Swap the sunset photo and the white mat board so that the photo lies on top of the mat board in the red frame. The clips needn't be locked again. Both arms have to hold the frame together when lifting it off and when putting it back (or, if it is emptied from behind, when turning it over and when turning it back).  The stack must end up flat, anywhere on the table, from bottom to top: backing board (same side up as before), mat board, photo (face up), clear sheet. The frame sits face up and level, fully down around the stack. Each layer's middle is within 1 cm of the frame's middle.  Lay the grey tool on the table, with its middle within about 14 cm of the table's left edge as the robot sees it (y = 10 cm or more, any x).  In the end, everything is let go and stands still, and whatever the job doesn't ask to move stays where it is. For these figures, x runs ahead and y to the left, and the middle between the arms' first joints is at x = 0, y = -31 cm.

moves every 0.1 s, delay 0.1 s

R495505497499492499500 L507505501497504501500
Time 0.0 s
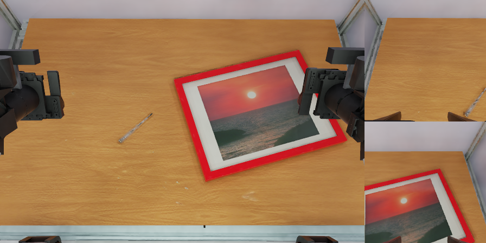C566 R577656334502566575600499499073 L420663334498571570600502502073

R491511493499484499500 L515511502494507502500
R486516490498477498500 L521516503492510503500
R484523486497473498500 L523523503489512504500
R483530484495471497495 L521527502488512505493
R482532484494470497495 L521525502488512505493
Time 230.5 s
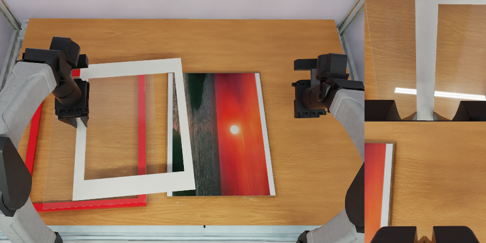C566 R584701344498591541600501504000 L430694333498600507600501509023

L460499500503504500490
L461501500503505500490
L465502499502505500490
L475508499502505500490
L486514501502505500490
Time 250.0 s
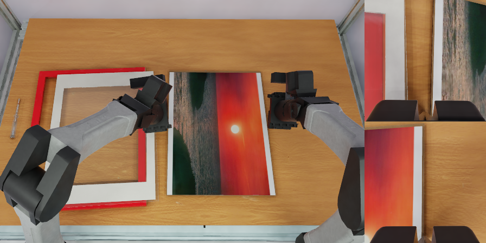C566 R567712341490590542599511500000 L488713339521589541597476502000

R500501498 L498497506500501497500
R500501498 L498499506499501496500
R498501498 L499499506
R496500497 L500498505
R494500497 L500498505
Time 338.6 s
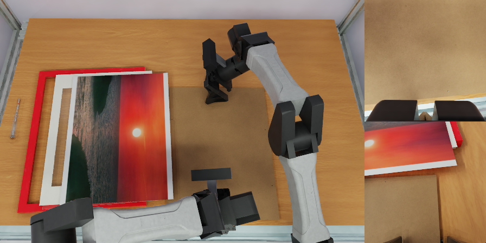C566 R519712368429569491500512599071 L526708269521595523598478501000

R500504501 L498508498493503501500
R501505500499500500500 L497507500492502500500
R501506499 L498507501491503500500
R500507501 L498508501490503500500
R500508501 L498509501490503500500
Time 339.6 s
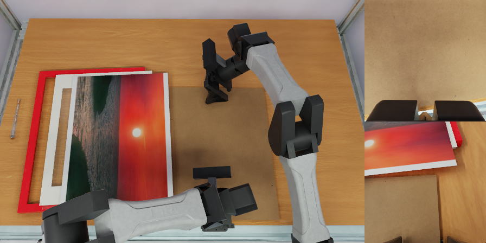C566 R519712368429569491500512599071 L526714268521597510598479501000

R501508499 L498499502
R501508500 L498499502
R501508499
R501508499
R501507499
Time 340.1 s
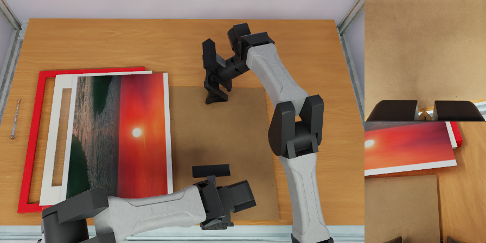C566 R519712368429569491500512599071 L525714268521597508598479501000

R501507499
R501507499
R501507499
R501507499
R501507499
R501507499
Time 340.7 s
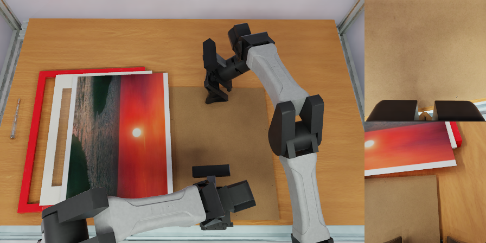C566 R519712368428569491500512599071 L525714268521597508598479500000

R501507499 L500498504502500500500
R501507499 L500497508504500500500
R501507499 L501497511505499500500
R501507499 L501497514506499499500
R501507499 L501497517507499499500
R501507499 L500497520508499500500
R501507499 L500497519507498500500
R501507499 L500497519508498500500
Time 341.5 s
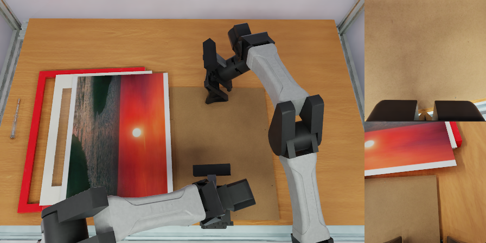C566 R519712368428569491500512599071 L526714269522597508598478499000

R501507499 L499498521509498500500
R501507499 L499498523509498500500
R501507499 L499498523510497501500
R501507499 L498498522509497501500
R501507499 L498498522510497501500
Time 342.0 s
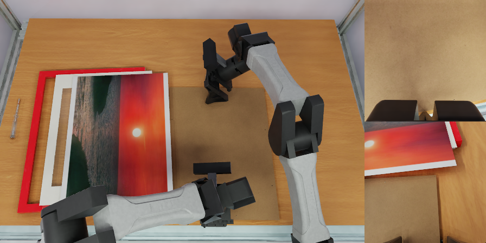C566 R519712368428569491500512599071 L526714270523597509597477498000

R501507499 L498498522510497501500
R501507499 L498498521509497501500
R501507499 L498498521509496501500
R501507499 L498498521509496501500
R501507499 L498498519508497501500
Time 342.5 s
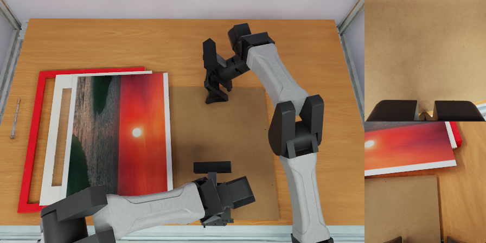C566 R519712368428569491500512599071 L526713272523596512597477498000

R501507499 L498499510505498501500
R501507499 L498499508504499501500
R501507499 L498499508504499501500
R501507499 L498499507504499501500
R501507499 L499499507504499501500
R501507499 L499499507504499501500
R501507499 L499499507504499501500
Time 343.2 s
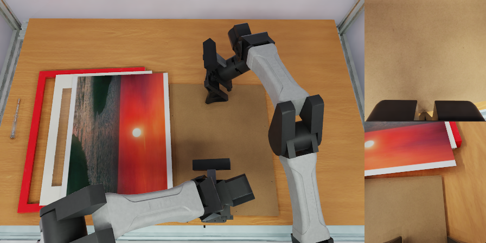C566 R519712368428569491500512599071 L526713274523596514597477498000

R501507498 L499499507503499501500
R501507498 L499499507503499501500
R501507498 L499499506503499501500
R501507498 L499499506503499501500
R501507498 L499499506503499501500
R501507498 L499499506503499501500
R501507498 L499499506503499501500
R501507498 L499499506503499501500
R499494506504500500500 L499499506503499501500
R496481515510500502500 L499499506503499501500
R497481514510500502500 L499499506
R497468511511500502500
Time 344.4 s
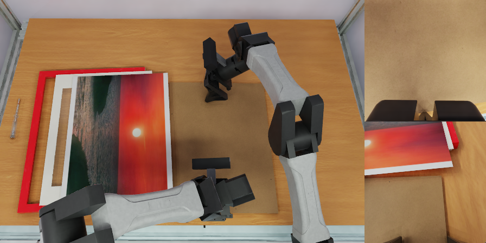C566 R519712371428569494500508600071 L525713276522596520598478498000

R497455508511500503500 L502499494497501499500
R498455505508507500500 L503499494497501499500
R499455504506515498500 L503499494497501499500
R499455502504521496488 L503499497
R499455499501525494488 L503499500499501499500
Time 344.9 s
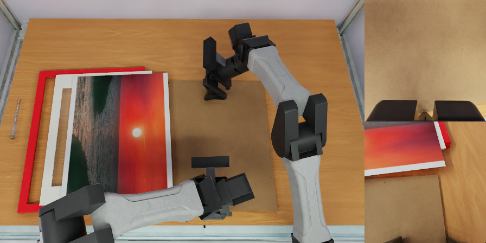C566 R519712372429570502508505600067 L525713277521595521598479498000

R500455495499527494489 L503499504500501499500
R499455490496528495500 L503499508502500498500
R499455489496528496487 L504499510503500498500
R496455487495529498494 L503499514505499499500
R493454486495528499487 L503499515505498499500
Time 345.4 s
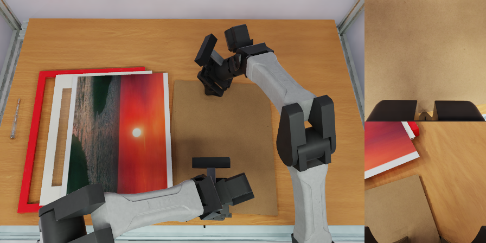C566 R522711373443580521540505592045 L525713277522596519598479496000

R492454490497528499500 L503499512504498499500
R498455496499529497489 L505499505
R503454499501530496500 L506499500
R504453500502530496489 L506499500
R503452501503529496495 L506499500
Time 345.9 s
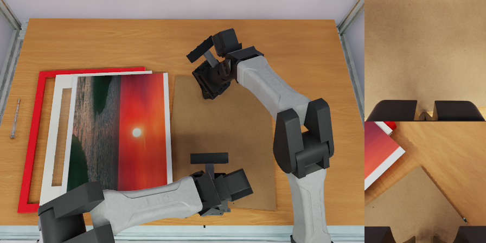C566 R521711367459588526568511572028 L524713280520595523598480497000

R502451501504529496488 L506499500
R501449504505529497495 L505499498
R500449506505529497489 L505500497
R498448511507529498500 L504500497
R496452514508529498493 L503500496
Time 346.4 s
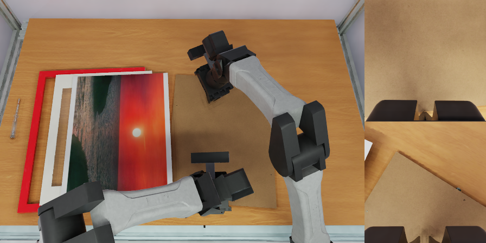C566 R523709362480594527589506545009 L525713281521594525598479497000

R497462511506529497500 L502501496
R497474509505522499494 L501502495
R496480509506515501500 L500503495
R496480509507510502500 L499503495
R496479508507507503500 L500503496
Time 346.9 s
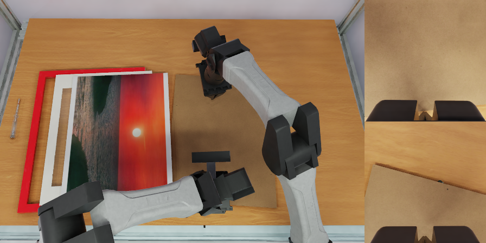C566 R524707362496596529598498519000 L526712282522594525597478497000

R495478507507505503500 L499503496
R495478506507503503500 L499502497
R495478505506502503500 L499502497
R495478504505501503500 L499502498
R495478504505500503500 L499502498
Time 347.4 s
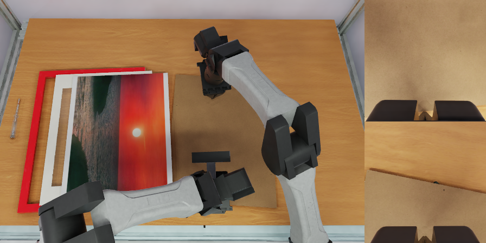C566 R524707363498595531599497514000 L526713282522594525597478497000

R495478504505500503500 L499502498
R495478504505500503500 L499502498
R496479504505500503500 L499502498
R497479505505500503500 L499502498
R497480504505500503500 L499502498
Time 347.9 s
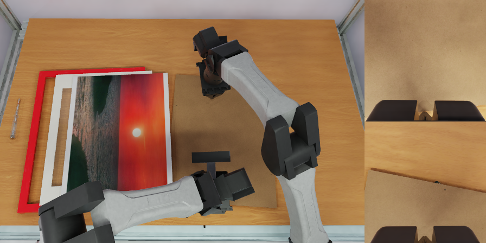C566 R523707363498595531599498513000 L526713282522594525597478497000

R498484504504500502500 L499501498
R499492502
L498499502
R500503500 L498499502
R500503500 L498499502
